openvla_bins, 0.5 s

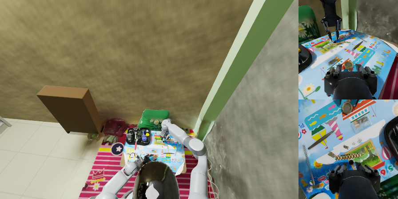R 149 433 1349, -2 71 71, -84 -40 37, 27. L 52 547 1231, 66 3 75, 60 58 -55, 45. Camera 1274, 3 -70 -71

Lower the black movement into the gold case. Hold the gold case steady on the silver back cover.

128 130 130 127 127 128 24 129 129 129 128 128 128 71
